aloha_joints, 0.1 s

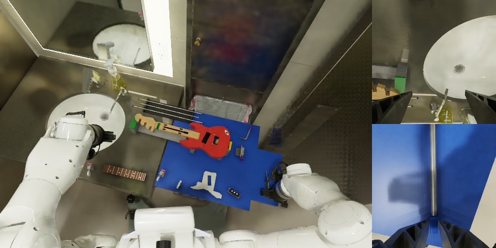R joints -97 52 48 -124 123 32 7, 209 -432 19, -1 0 -100, -2 -100 0, 7. L joints -89 -83 97 -118 21 -36 5, 428 277 222, 41 7 -91, 8 99 11, 58. Camera 40 -39 1083, 44 -2 -90, -2 -100 1
[-1.557, -1.443, 1.696, -2.056, 0.366, -0.636, 0.079, 0.68, -1.696, 0.910, 0.835, -2.161, 2.151, 0.566, 0.123, 0.09]

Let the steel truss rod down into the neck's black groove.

[-1.557, -1.443, 1.696, -2.056, 0.366, -0.636, 0.079, 0.69, -1.689, 0.915, 0.834, -2.167, 2.150, 0.566, 0.123, 0.00]
